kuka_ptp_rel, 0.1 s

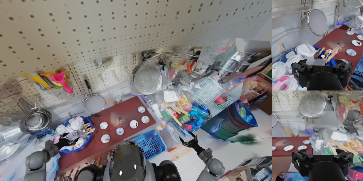R joints -104 67 99 116 30 -28 -73, 303 -455 240, 88 39 -27, 40 -92 0, 102. L joints 141 -52 -114 -122 -52 35 52, 306 461 250, 76 -30 -58, -39 -92 -3, 102. Camera -86 -19 1245, 66 -3 -75, -3 -100 2

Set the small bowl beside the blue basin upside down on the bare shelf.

R: PTP_REL {A1 0.03, A2 0.81, A3 -0.73, A4 1.29, A5 -0.29, A6 -0.21, A7 0.78}
